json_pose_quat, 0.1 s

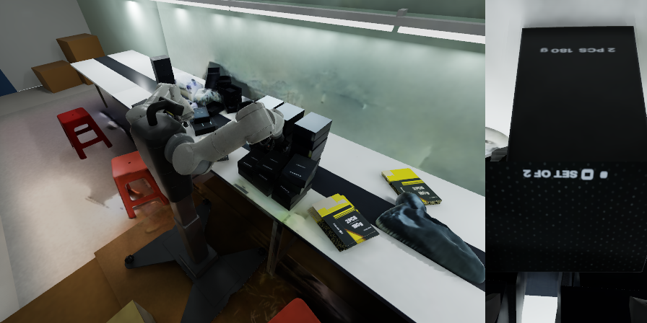R 509 -251 232, 43 4 -90, -10 99 0, 67. L 404 681 66, 4 80 -60, -100 4 -1, 58. Camera -295 -755 974, 52 52 -67, 69 -72 -1
{"right": {"position": [0.509, -0.251, 0.232], "rotation": [0.222, -0.049, 0.974, 0.011], "gripper": 0.067}, "left": {"position": [0.404, 0.681, 0.066], "rotation": [0.326, -0.623, 0.641, 0.307], "gripper": 0.058}}

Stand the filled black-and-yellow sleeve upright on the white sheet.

{"right": {"gripper": 0.068}, "left": {"position": [0.403, 0.684, 0.066], "rotation": [0.328, -0.622, 0.640, 0.309], "gripper": 0.047}}
